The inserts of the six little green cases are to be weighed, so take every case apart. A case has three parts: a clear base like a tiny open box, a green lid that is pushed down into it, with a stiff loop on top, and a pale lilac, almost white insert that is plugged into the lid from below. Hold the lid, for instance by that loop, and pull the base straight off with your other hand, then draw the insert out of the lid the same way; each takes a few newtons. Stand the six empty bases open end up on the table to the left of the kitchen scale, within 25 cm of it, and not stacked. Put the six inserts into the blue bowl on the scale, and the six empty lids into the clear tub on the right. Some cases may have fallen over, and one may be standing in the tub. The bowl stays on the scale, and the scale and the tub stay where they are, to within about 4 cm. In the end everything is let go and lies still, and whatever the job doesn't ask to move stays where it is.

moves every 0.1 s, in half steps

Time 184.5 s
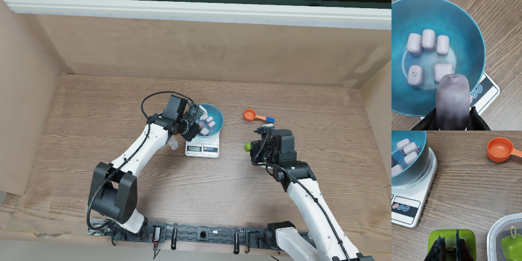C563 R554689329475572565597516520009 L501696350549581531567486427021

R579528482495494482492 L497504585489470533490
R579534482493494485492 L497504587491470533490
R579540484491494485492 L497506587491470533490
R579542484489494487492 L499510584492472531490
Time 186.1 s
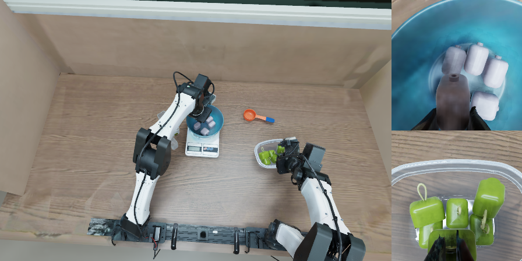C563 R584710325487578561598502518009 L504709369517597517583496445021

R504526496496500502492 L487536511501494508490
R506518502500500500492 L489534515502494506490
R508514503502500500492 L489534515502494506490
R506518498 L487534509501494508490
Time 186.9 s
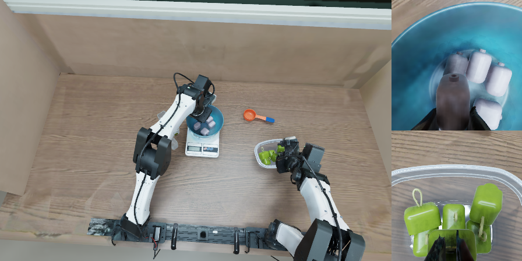C563 R584711327488576563598501518009 L504710370517597520583497445021

R503518492 L486524505499494508490
R501514492 L488518503500496506490
R500506496 L492508503
L496502502
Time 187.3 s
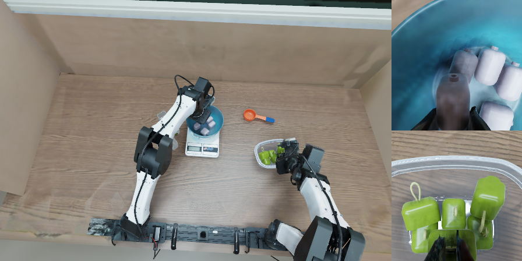C563 R585712326487577562598502518009 L503714370513597519584499446021

L498496502
L500494502
L500496502
L500496502
L500496502
L500496502
L500496500
L500496500
L500496500
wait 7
R500500500500500500515 L502496500500500500515
R502500500500500500515 L500496500500500500515
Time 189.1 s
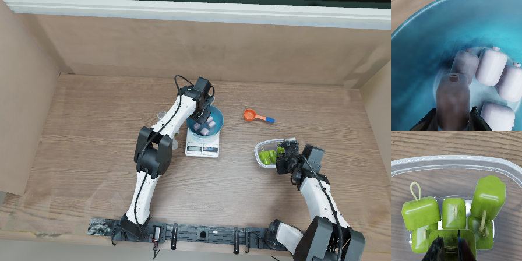C563 R585713326487577562598502518017 L503714371513597520585499447028

R500500500500500500512 L500496502500500500513
L500496502
L502496502
L502496502
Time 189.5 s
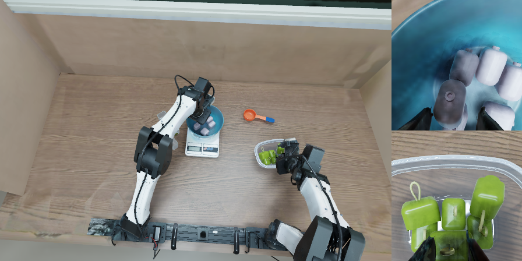C563 R585713326487577562598502518023 L503714370513597519585499447035

R503478508506500498500 L502466506506500498500
R507456513512500495500 L505436512510500495500
R509448511512500495500 L503412508511500493500
R511440513514500495500 L502394504513502493500
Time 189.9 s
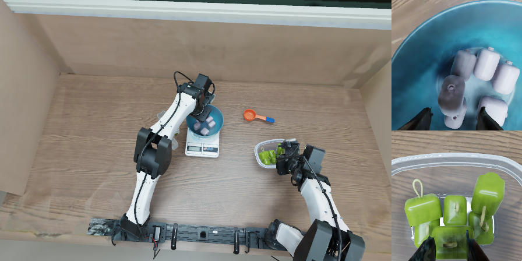C563 R585711324487578562598502517023 L503708370513597520585499447035

R511434513514500495500 L482404481509500493500
R509432509514498495500 L467414467509500493500
R506430505514498495500 L453442444509500493500
R506428504516498495500 L445470434509500491500
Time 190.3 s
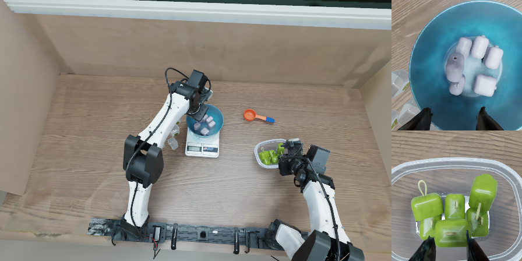C563 R585706322487577562599503517023 L498696365516595526585500447035

R506430500515498493500 L444488428509502491500
R506432496515496493500 L446494428511502489500
R505434494516496495500 L450492430515504489500
R505436492516496495500 L452490430515504487500
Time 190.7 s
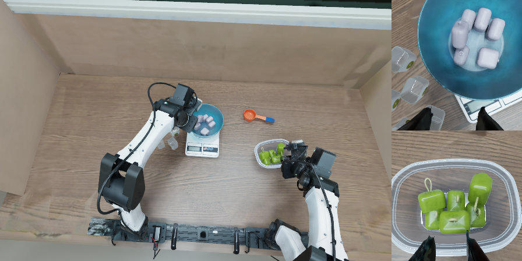C563 R585701318487576563598502517023 L490694353521591534585500448035

R503436490516496495500 L452492432515504489500
R503438488516496495500 L452494432515504489500
R503438488516496495500 L454496431515506489500
R503438488516496495500 L454498431515506487500
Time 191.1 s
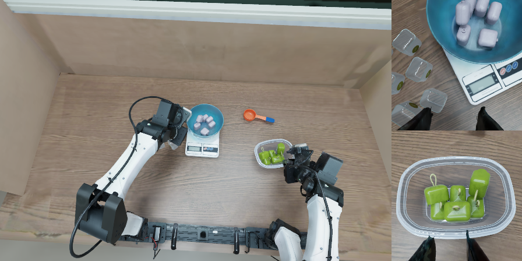C563 R585697314487575565598502517023 L482692343527586544585499448035

R503440488515498493500 L456498433515506487500
R505442486515498493500 L456500433515506489500
R503450488514498495500 L461500437515506489500
R503456492512498495500 L467500442513506491500
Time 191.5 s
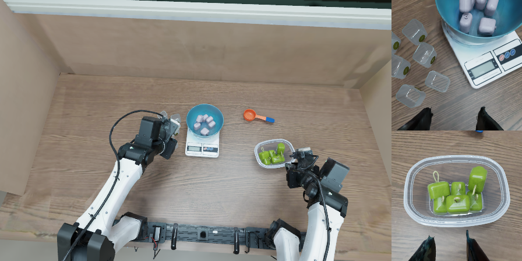C563 R585694310488574566599502516023 L475691333531580551586499448035

R502462496510496495500 L474502454509508491500
R502466500510496495500 L481506463507508493500
R502468502510496495500 L483508469508506495500
R502468504508498495500 L488510473506506496500
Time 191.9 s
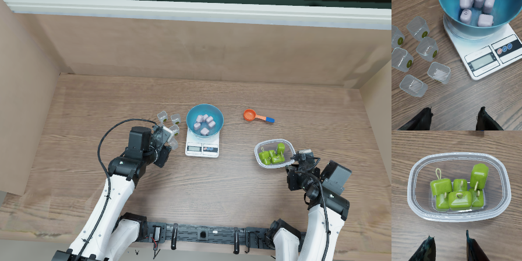C563 R584693307486574566598503517023 L470690326535575556585499448035

R502470504508498495500 L488508479506504496500
R504470504508498495500 L490510481504504498500
R504470506508498495500 L493510483
R502470506508498497500 L493512485
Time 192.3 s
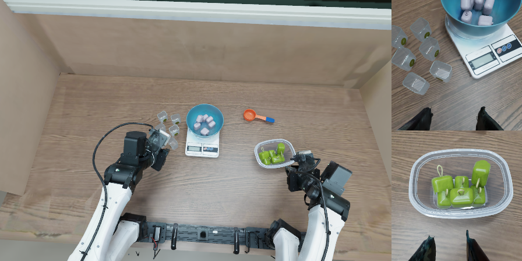C563 R584694307486574565598504517023 L468689324536573559585500448035

R502470504508498497500 L493518483498504498500
R502472504508498497500 L492522481498504498500
R505470508508498495500 L497520484496506498500
R505470508508498495500 L499516488496506498500
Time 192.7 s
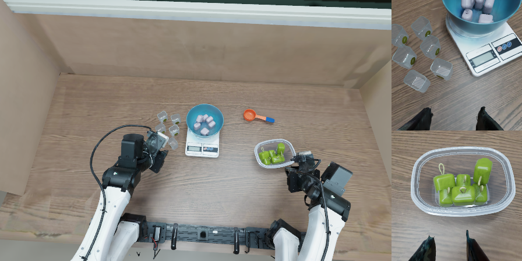C563 R584694306485575565598505517023 L467689323536572559585499448035

R505470508508500495500 L501516490496504498500
R505470510510500495500 L501514492
R505470510510500495500 L501516492
R503474508508500495500 L501516492
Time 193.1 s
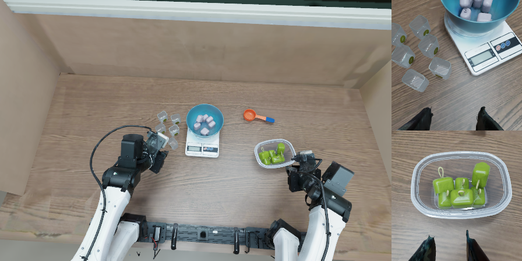C563 R584692306486574566598503518023 L467690322537573558585499447035

R502484506 L500512494
R500492504 L500506496
hold
hold
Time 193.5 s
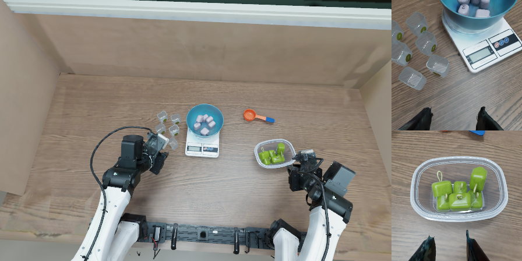C563 R585690307486573567598502518023 L467691322538573557584498446035

hold
hold
hold
hold
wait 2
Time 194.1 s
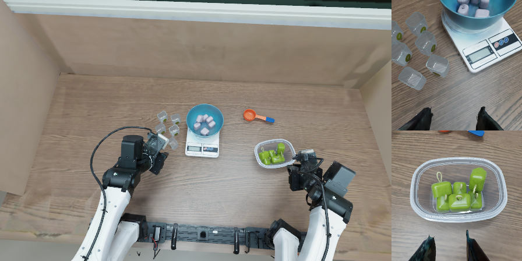C563 R585690307487573568598502517023 L467691322538573557584498446035

hold
hold
hold
hold
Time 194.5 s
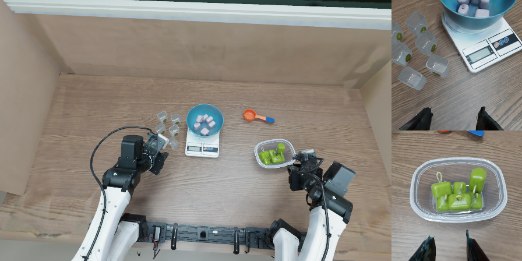C563 R585690307487573568599502517023 L467691322538573557584498446035

hold
hold
hold
hold
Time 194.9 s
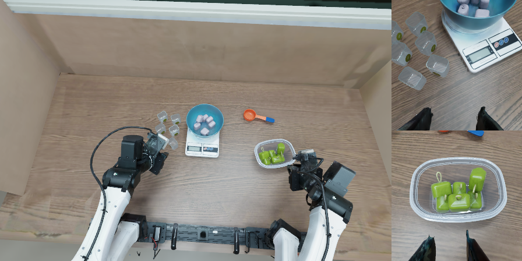C563 R585690307487573568599502517023 L467691322538573557584498446035

done
